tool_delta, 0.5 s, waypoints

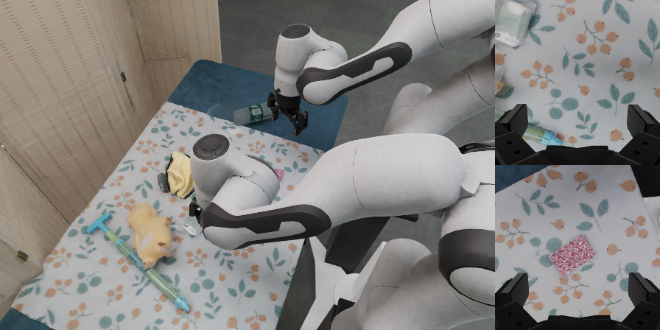R 121 833 771, 1 100 -2, 67 -2 -74, 85. L -72 838 419, -1 100 -1, 94 1 -33, 85. Camera 1068, 0 80 60, 100 0 0

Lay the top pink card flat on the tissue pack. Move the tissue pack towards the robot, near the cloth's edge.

R471493603502500574500 L621382624499501498500
